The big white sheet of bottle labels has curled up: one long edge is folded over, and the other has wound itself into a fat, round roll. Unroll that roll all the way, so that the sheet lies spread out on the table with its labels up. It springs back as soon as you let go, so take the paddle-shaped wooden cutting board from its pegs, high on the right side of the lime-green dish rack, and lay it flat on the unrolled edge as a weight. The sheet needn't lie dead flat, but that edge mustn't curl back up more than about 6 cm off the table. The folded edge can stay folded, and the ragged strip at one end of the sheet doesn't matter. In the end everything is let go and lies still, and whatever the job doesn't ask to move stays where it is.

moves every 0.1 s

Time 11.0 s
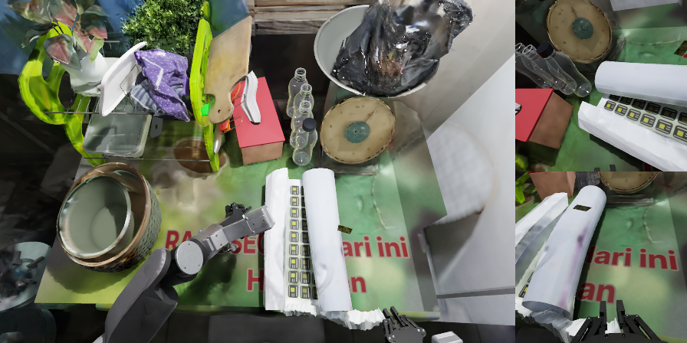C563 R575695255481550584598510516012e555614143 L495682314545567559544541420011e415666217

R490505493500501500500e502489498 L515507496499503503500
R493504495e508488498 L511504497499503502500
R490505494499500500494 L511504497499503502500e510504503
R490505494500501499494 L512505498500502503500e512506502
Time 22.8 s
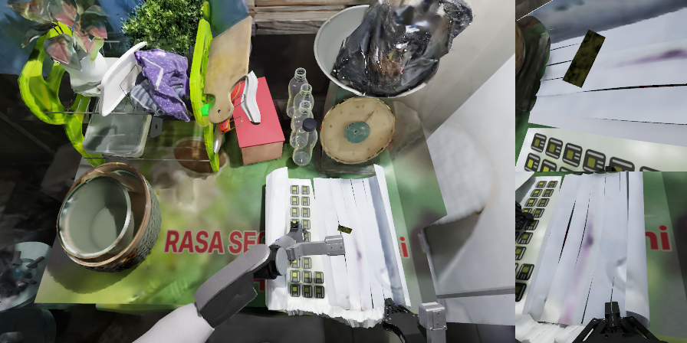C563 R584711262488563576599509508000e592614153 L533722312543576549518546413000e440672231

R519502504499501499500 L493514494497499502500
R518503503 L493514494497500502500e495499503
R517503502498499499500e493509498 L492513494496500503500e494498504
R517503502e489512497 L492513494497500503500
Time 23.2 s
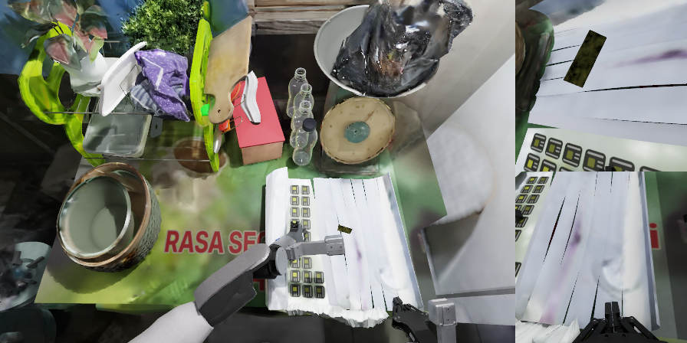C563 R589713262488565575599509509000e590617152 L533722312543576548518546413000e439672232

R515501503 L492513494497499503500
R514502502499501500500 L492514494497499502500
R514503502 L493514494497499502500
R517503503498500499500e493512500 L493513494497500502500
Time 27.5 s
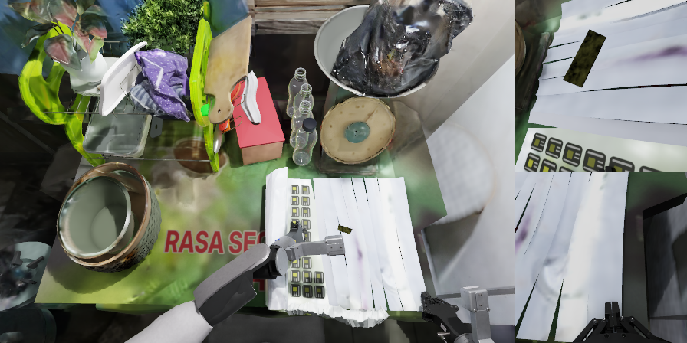C563 R610716266489570571599508507000e587630155 L533722312543576549518546413000e438671233

L493513494497500502500
L493514494497500503500
R499504499 L493508494497499503500
R499507499 L493501494497499502500
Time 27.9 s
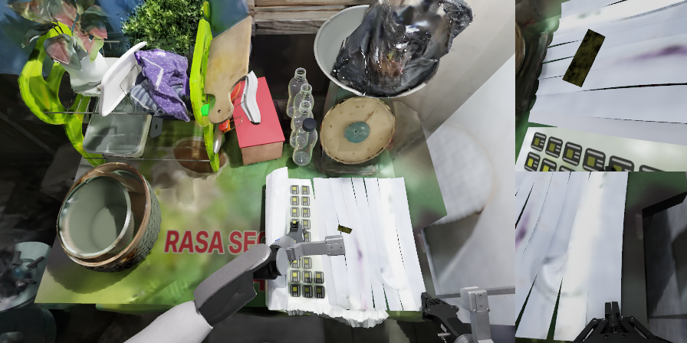C563 R610717265489570570599508507000e587630155 L533722312542577548518545413000e438671233

R498506501 L494502495497500502500
R498502502 L496497498
R499500502 L497491500
R498500501 L497487501501499500500
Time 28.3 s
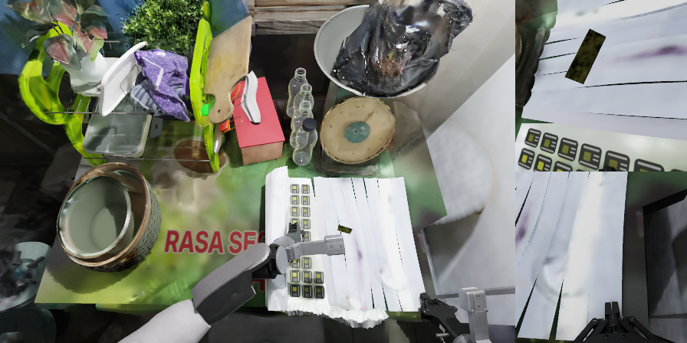C563 R610718265489570570599508507000e587631156 L531720310540579547517543412000e437671234

R498500501 L498484502
R499500502 L498485501
L499486502
L498486503502500500514
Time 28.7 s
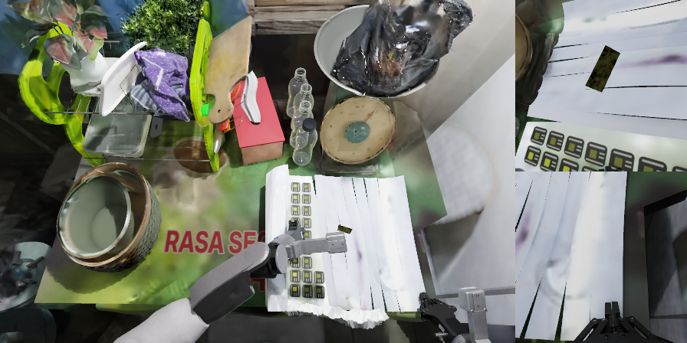C563 R609718265489570570599508507000e587631156 L531714311540578548518544412001e436671235

L497485503503499500506e500501496
L497485502503499500500e501502494
L498485500502499499500
L498484501502499499500
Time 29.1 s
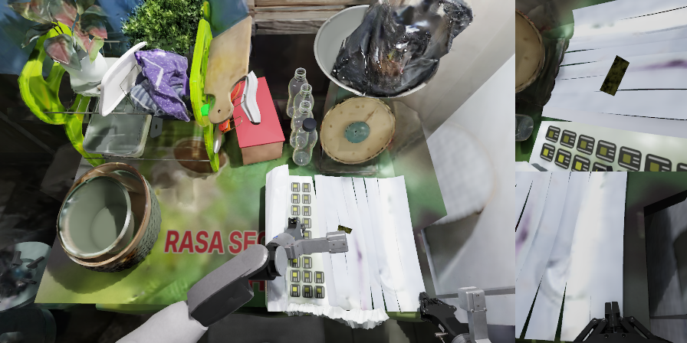C563 R609718265489570570599508507000e587631156 L530708312540576551519548414003e436671234

L497484502503499500500
L496485503503499500500
L497487501502499500500e503502493
L495487502503498500505e503503490
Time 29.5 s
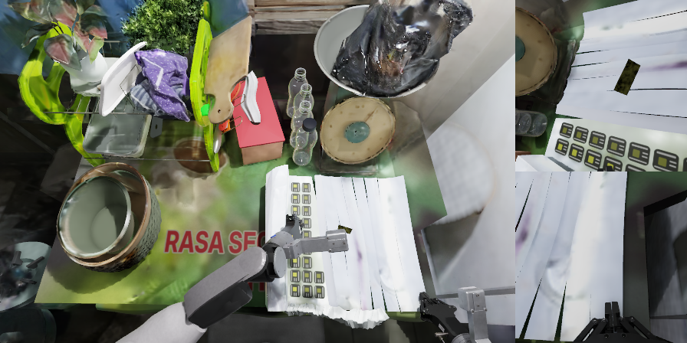C563 R609718265489570570599508507000e587631156 L528703313539574555521551417003e436671234

L497486501504498498505
L495485503505498499500
L494486503504498499500
L494486503504498499500e502502489
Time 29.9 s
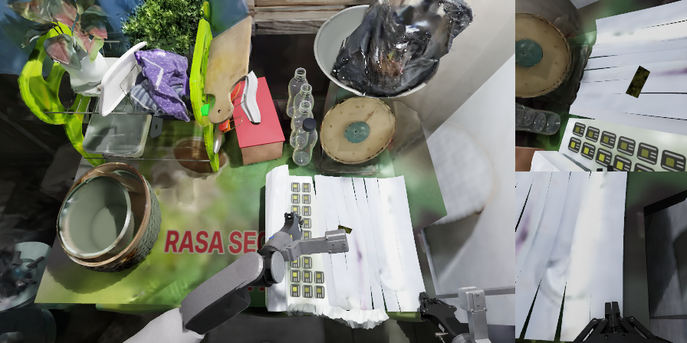C563 R609718265489570570599508507000e587631156 L527697314538570561524556421005e436671231

L493487503505498500500e504503486
L495487501504498499500
L497490500
L495490503503498499505
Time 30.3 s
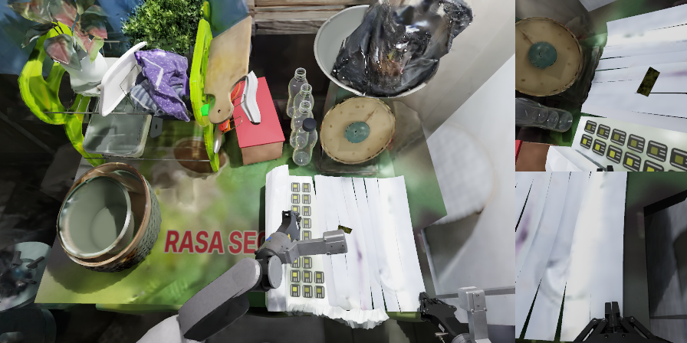C563 R609718265489570570599508507000e587631156 L525692315538566565526560424005e437672227

L492489505505498499505e503502486
L490488504506498500500e503502483
L492489502504498499500
L493488503504498499500
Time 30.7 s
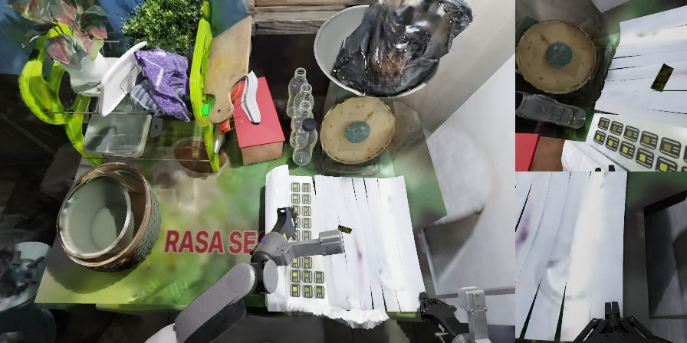C563 R609718265489570570599508507000e587631156 L522687317536561571529565429009e437673223

L491487505505497499500
L492490504505498499500e503501487
L491491504505498499506e504501485
L491491504504497499506
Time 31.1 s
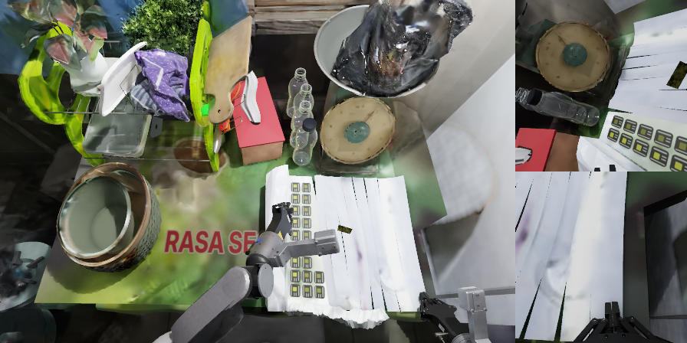C563 R609718265489570570599508507000e587631156 L519683319534555576532569435012e437673219

L490489505505497499500
L490488506506498499500
L490490505505498500500
L489490505505497500500
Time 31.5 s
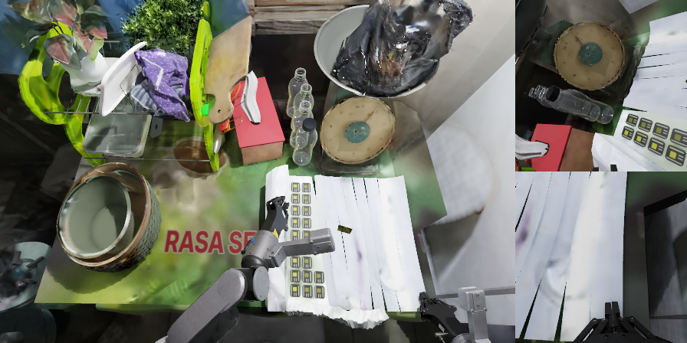C563 R609718265489570570599508507000e587631156 L515679321532549581536573442014e436673216

L492492504504498499500e501500491
L492493504504498499505e501500491
L490491505505498499505
L490489505505498500500
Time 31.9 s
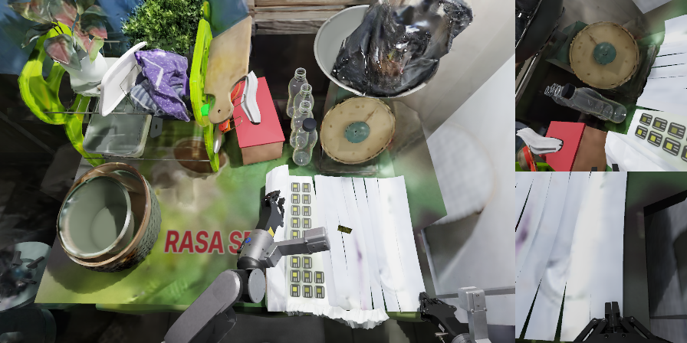C563 R609718265489570570599508507000e587631156 L512675323531543585538576448018e436673213

L489490505505497500500
L489489505506497499500
L489490505505498499500
L491493504504498500500
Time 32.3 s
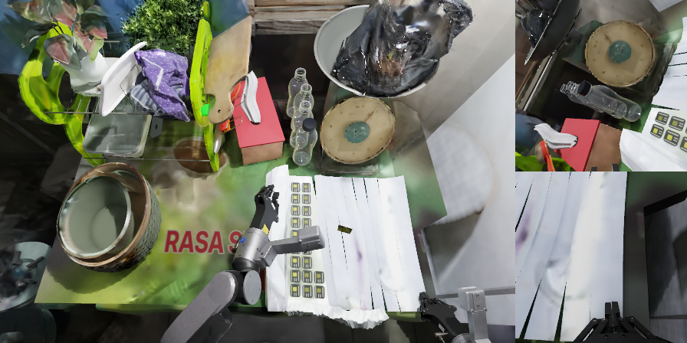C563 R609718265489570570599508507000e587631156 L508671325528536589541580455018e435673211

L491491504504498500506
L491491504504498500506
L489489505505498500500
L490490505505498500500
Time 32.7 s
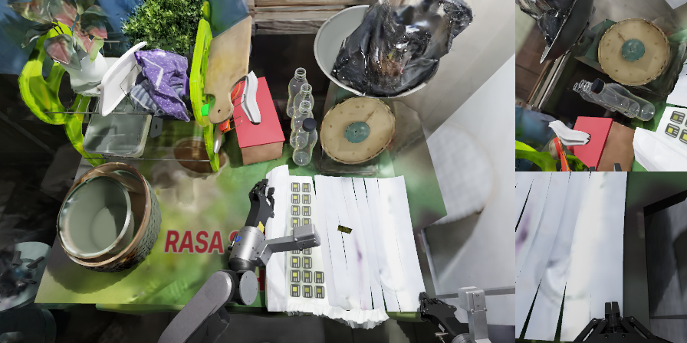C563 R609718265489570570599508507000e587631156 L505667327525530592543582462024e435672210

L489490505505498499500
L489490505505498499500
L489490505505498500500
L493493503503499500500
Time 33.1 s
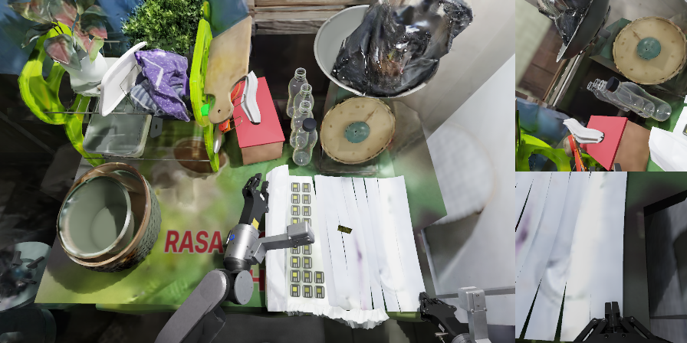C563 R609718265489570570599508507000e587631156 L501663329523523595545584469024e434672209

L493493503503499500506
L491490504504498500506
L489489504504498500500
L490489504505498499500
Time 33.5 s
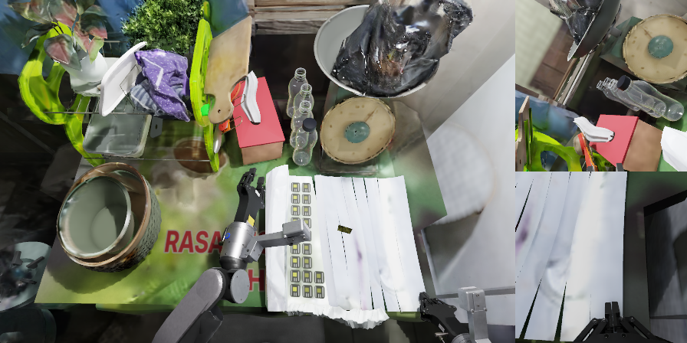C563 R609718265489570570599508507000e587631156 L498659331521518596546585474029e433672209

L489489505505498499500
L489491505504498500500
L489490505504498500500
L491491504504498500500
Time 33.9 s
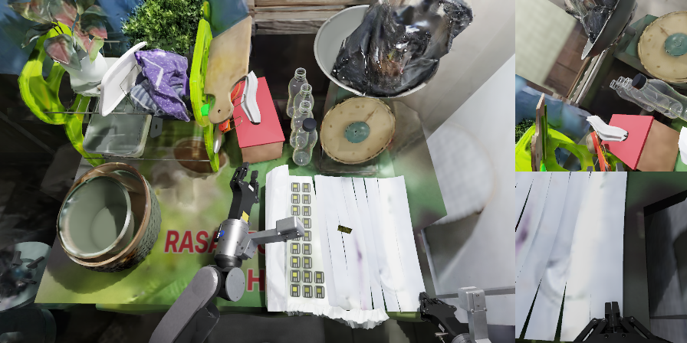C563 R609718265489570570599508507000e587631156 L494655333518512598548586481029e433672208

L491490504504498500506
L490490504504498500506
L489490505504498499500
L489489505505498499500
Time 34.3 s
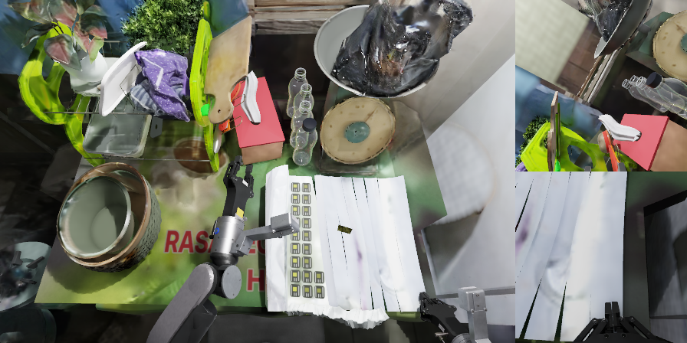C563 R609718265489570570599508507000e587631156 L490651335515506599549586488035e433672208

L489489504505498500500
L490491504504498500500
L490491505504498500500
L490491505504499500500
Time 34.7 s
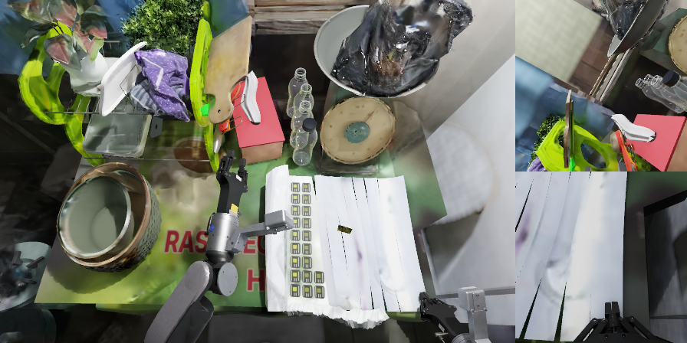C563 R609718265489570570599508507000e587631156 L486647337513499599550586494035e433672208

L491491504504499500500
L491491504503498500500
L493493504503498500500
L493493503503499500500
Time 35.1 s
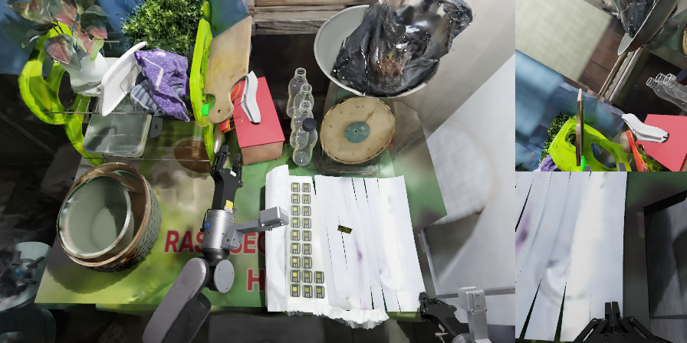C563 R609718265489570570599508507000e587631156 L483644338510495599551586499035e432672209

L494494503502499500500
L494493503502499500500
L495493503503499500500
L495494502
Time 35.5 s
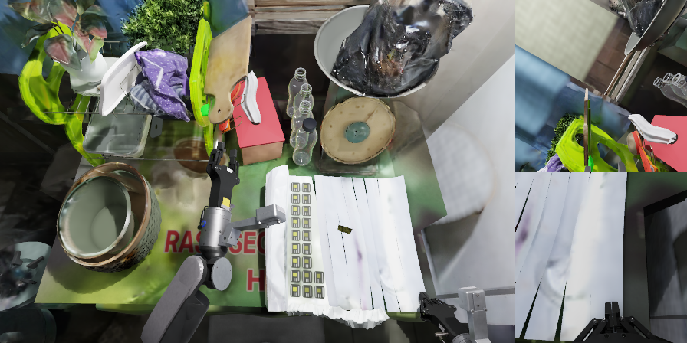C563 R609718266489570570599508507000e587631156 L481642339509492599551586502035e432672209

L496496502502499500500
L496495502
L497496502
L497496502501500500500
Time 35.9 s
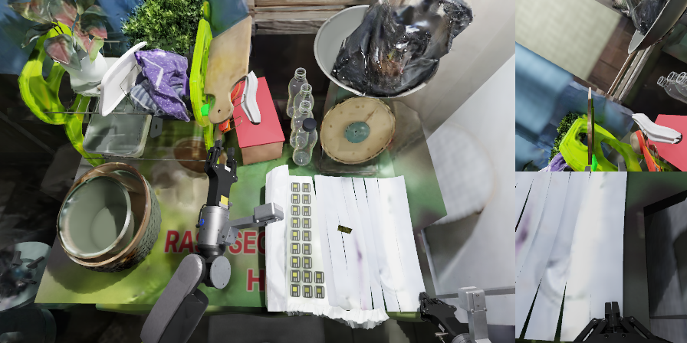C563 R609718266489570570599508507000e587631156 L480641340508491599551586504035e432672210

L498496501
L497496501502499500505
L497496501502499500505
L498497502
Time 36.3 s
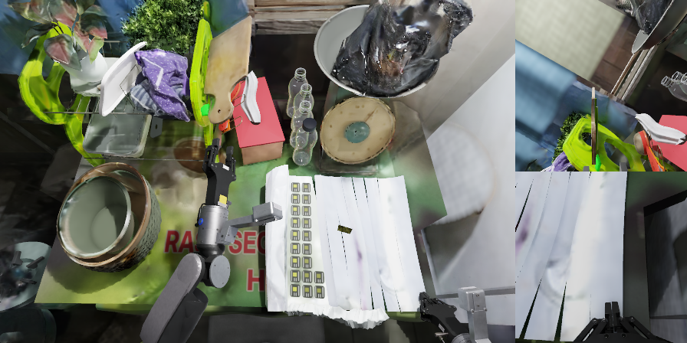C563 R609718266489570570599508507000e587631156 L479640340507489599551586506039e432672210

L498496502
L497496502501500500500
L497496501502500500500
L497496501
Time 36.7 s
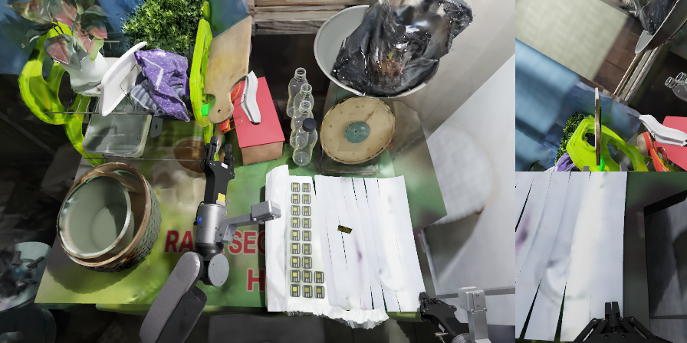C563 R609718266489570570599508507000e587631156 L478639341507487599552585507039e432672210

L497498501501499500500
L497497501
L498498501
L499498501
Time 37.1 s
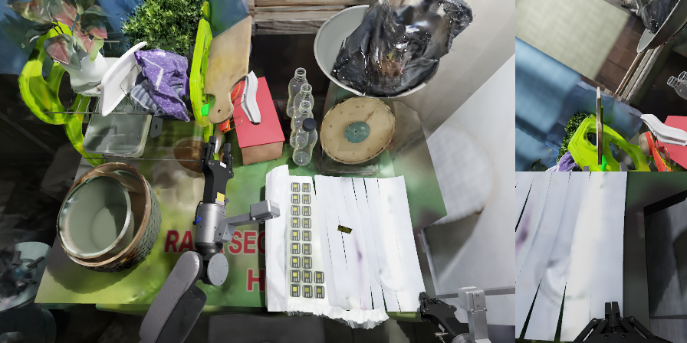C563 R609718266489570570599508507000e587631156 L478638341506487599551585508039e433672211

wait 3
L499497512
L498495523
L498493532
L499492536
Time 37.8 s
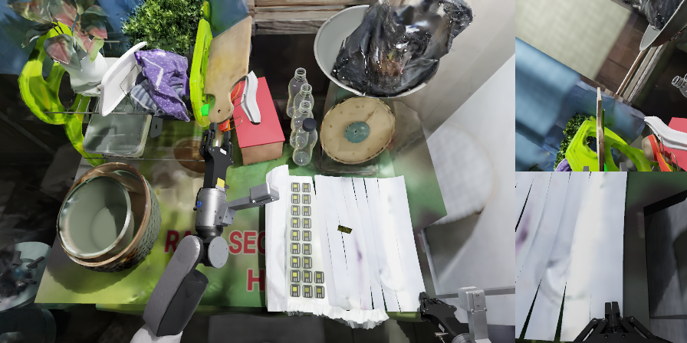C563 R609718266489570570599508507000e587631156 L478637351506487599551585508039e435672219

L499492534
L500493529
L501494526
L501496515501500500461
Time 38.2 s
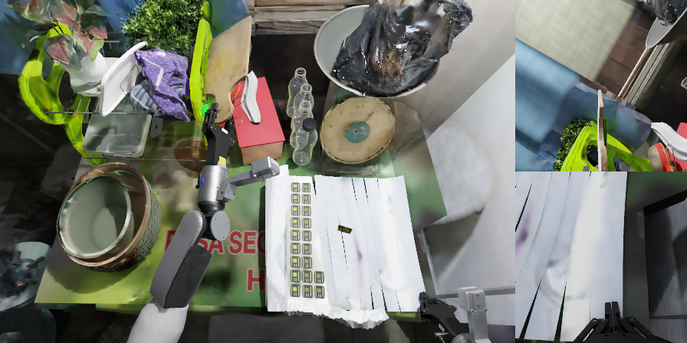C563 R609718266489570570599508507000e587631156 L478635362506486599551585509033e437672229

L500498505501500500461e496498506
L500500500500500500475e495499502
L500500500500500500494
L500501500500501500494
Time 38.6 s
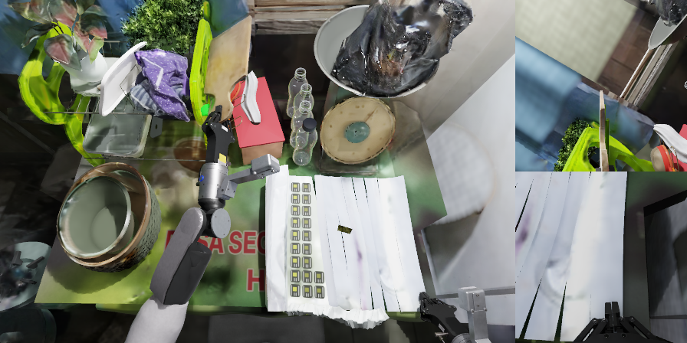C563 R609718266489570570599508507000e587631156 L478634362506486599552585509007e437672230

L500501500500501500494
L502497499
L504492497
L507481490
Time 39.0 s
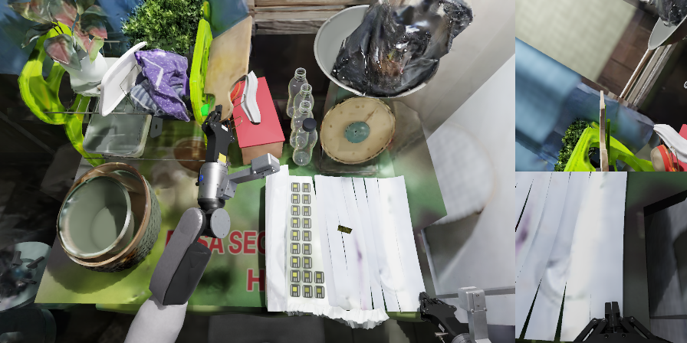C563 R609718266489570570599508507000e587631156 L478633361506487599552585508007e437672231

L510471482
L508471481
L505477484
L502488492
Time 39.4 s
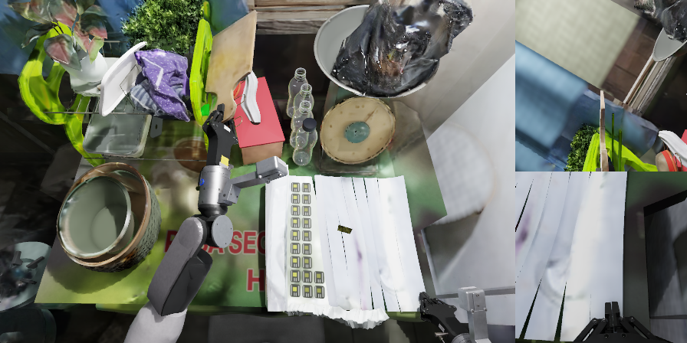C563 R609718266489570570599508507000e587631156 L481625355507487599552585508007e436672231

L501494497e495499503
L500497499e495499503
L500496499
L500495499
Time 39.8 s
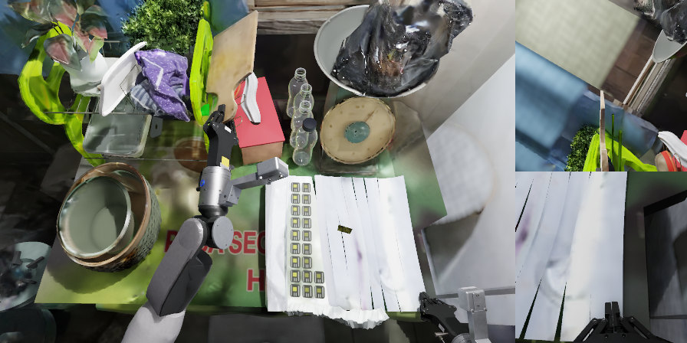C563 R609718266489570570599508507000e587631156 L481625355507487599552585508007e435671231

L499496499
L499497499
L500498500
hold
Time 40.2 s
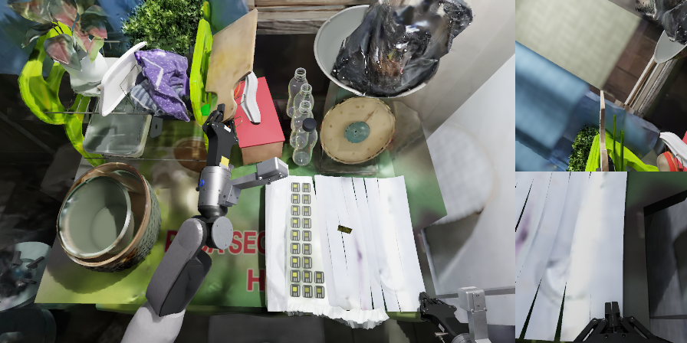C563 R609718266489570570599508507000e587631156 L481624355507486599552585508007e435671231

hold
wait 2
L500499496500501501494
L501499493500502502494
L501499484500506504494
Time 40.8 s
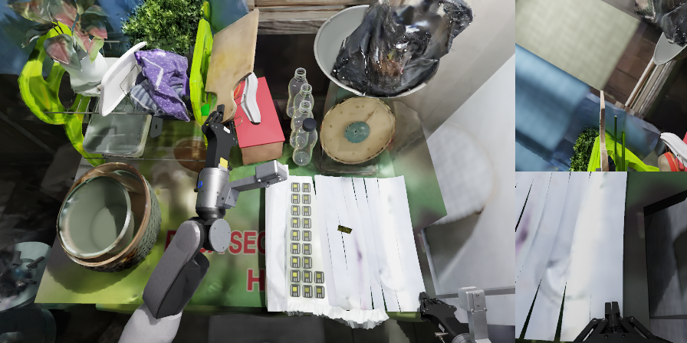C563 R609718266489570570599508507000e587631156 L482623352510486598551586507007e432671230

L502499478500508506494
L500497470501510508494
L502497465501513509494
L500499477500508506494
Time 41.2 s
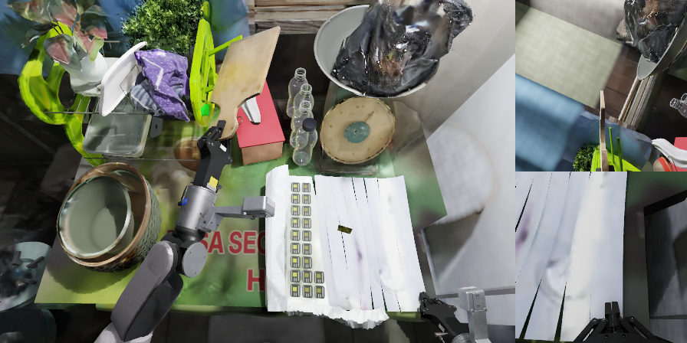C563 R609718266489570570599508507000e587631156 L482622341526486595542591502007e419667222

L501502478500509507494
L506503471500513509494
L507507469500515510494
L510511472500515509494
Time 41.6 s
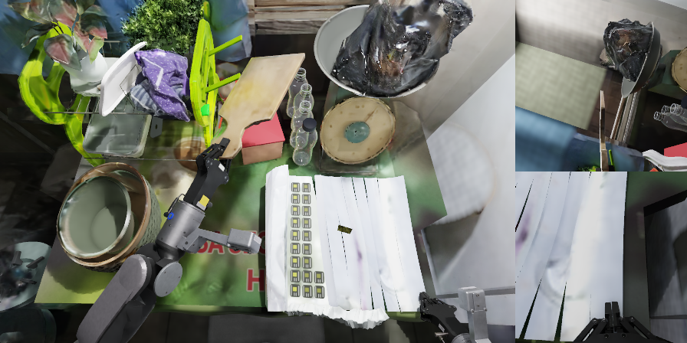C563 R609718266489570570599508507000e587631156 L486623330546489588531595495007e406661215

L512515477499515509494
L514517479499516509494
L514518480499515510494
L513519481498515510494
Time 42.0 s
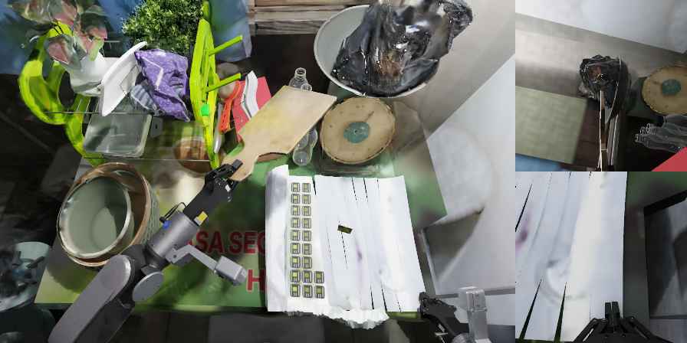C563 R609718266489570570599508507000e587631156 L492629320567497574517598489007e397652212

L514519480498516509494
L514519481499515509494
L517519484499514508494
L520519485499514508494
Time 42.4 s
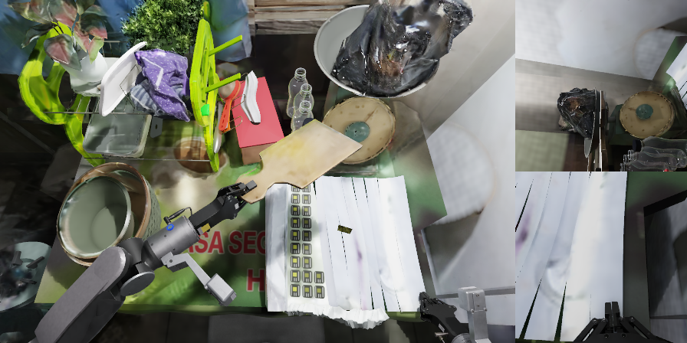C563 R609718266489570570599508507000e587631156 L500636311582506557502599486007e392648215

L524520490500510507494
L527521494500507506494e513515514
L522514495499505503494
L522512498500503502494
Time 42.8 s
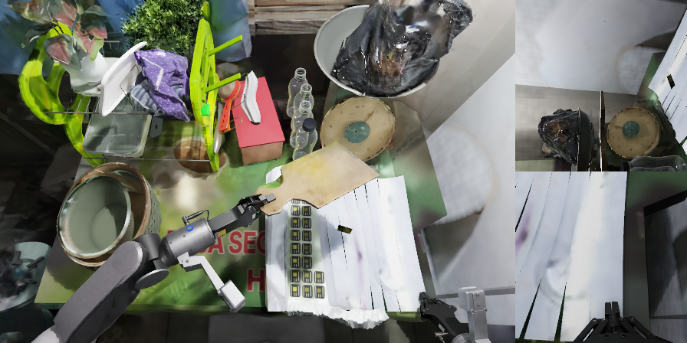C563 R609718266489570570599508507000e587631156 L509644308586513549493599487007e396652220

L527516500500502503494
L531518500499502502494
L532517501500502502494
L532518501500502503494
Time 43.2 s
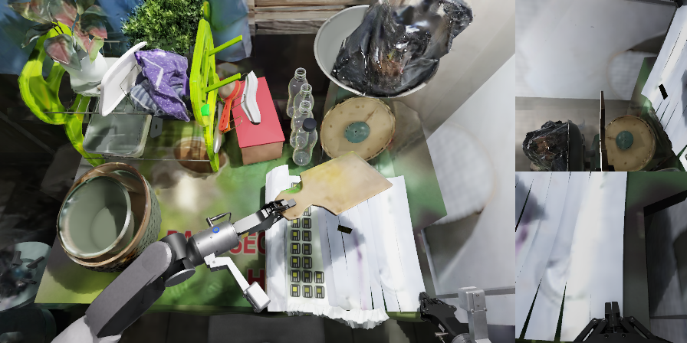C563 R609718266489570570599508507000e587631156 L521651307587517547487598488007e403658225

L532518501500502503494
L520510501
L520511501499501501494
L526516502500501502494
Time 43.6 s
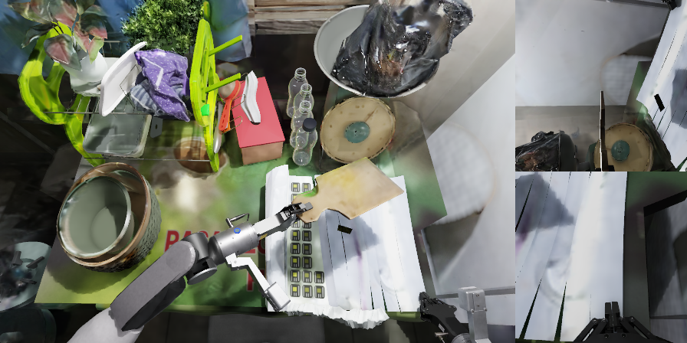C563 R609718266489570570599508507000e587631156 L530657307587520545484598489007e410662229

L532519500499502502494
L520511500
L520511501500500501494
L526517503500499502494
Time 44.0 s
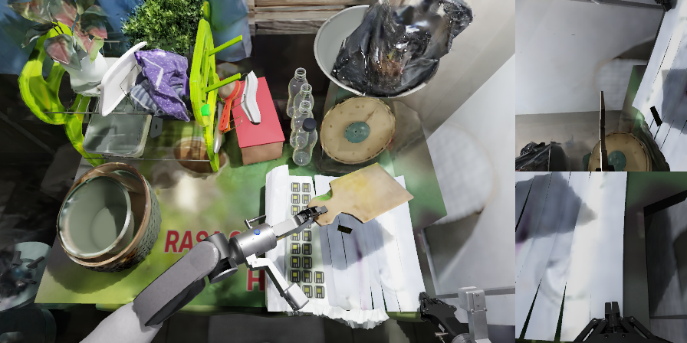C563 R609718266489570570599508507000e587631156 L540663307587522544481598489007e417666232

L533520500499500502494
L520511500
L519512501
L525518503500499501494
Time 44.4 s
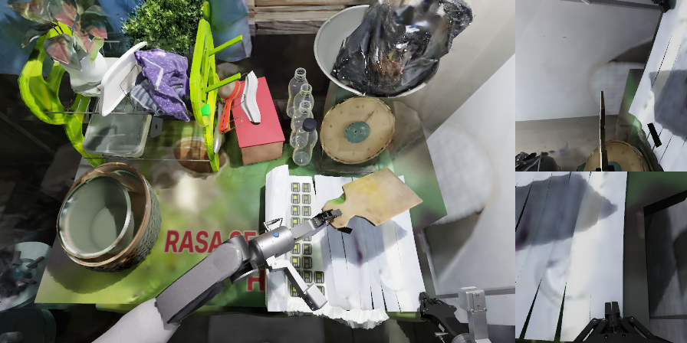C563 R609718266489570570599508507000e587631156 L549669307586524544479597489007e425668234

L531523501499499502494
L520512500
L519512501499498500494
L524518503499497500494
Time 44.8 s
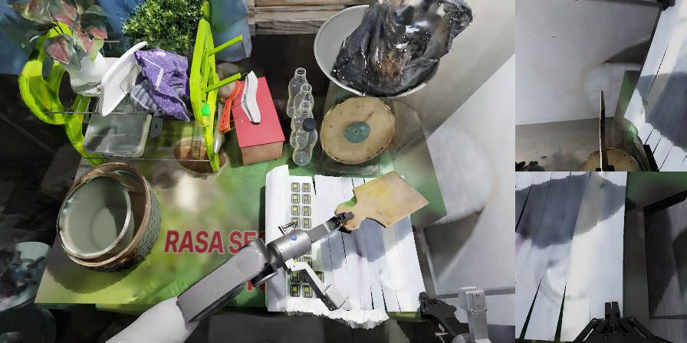C563 R609718266489570570599508507000e587631156 L558676308585525546478597489007e433670235

L531523501498498501494
L519514501
L518513501500498500494
L523520503
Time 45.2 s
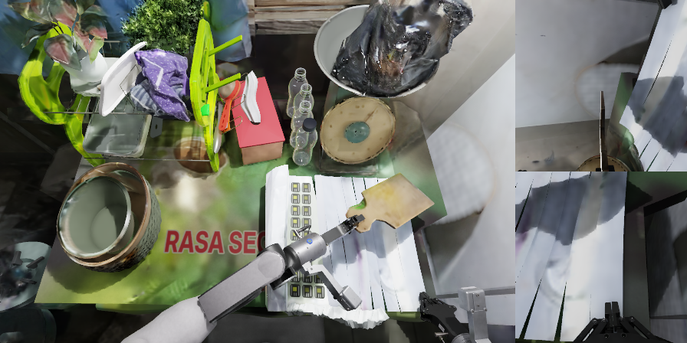C563 R609718266489570570599508507000e587631156 L567683308584526548477597488007e441671236

L528525500498498501494
L524525501
L520523501500498500494e516497510
L515522501e511497511
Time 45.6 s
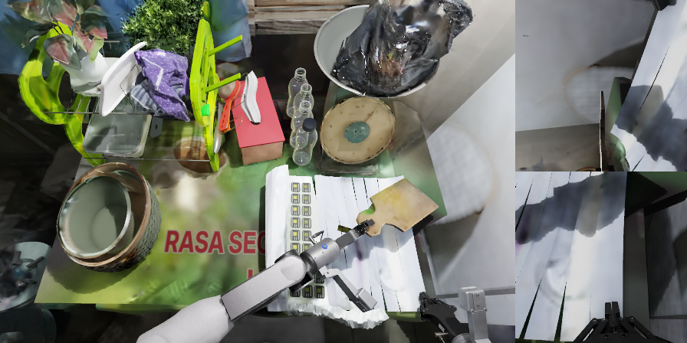C563 R609718266489570570599508507000e587631156 L575693308582527550477596486007e449671237

L511516500
L508512500
L506511501
L505511500
